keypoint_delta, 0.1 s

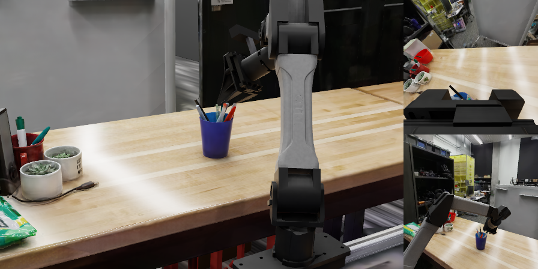R 65 368 1255, -72 57 39, 63 33 70, 29. Camera 490, 1 34 94, 100 -2 0

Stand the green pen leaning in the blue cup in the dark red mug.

R499501500497499498503502505
